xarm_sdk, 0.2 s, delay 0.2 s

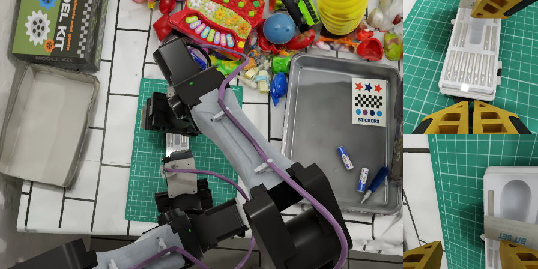R 333 83 46, -6 40 -91, 5 -91 -41, 45. L 241 40 17, 70 21 -68, 28 -96 -1, 0. Camera 143 -13 849, 21 2 -98, 10 -99 0
right.set_servo_cartesian([333.1, 82.9, 45.9, -156.0, 1.8, 3.7])
right.set_gripper_position(414)
left.set_servo_cartesian([241.2, 40.0, 16.7, -179.3, -47.1, 15.7])
left.set_gripper_position(0)

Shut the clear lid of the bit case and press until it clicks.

right.set_servo_cartesian([336.6, 69.0, 95.5, -156.7, 0.9, 3.4])
right.set_gripper_position(452)
left.set_servo_cartesian([228.5, 35.5, 41.2, -178.8, -44.6, 14.9])
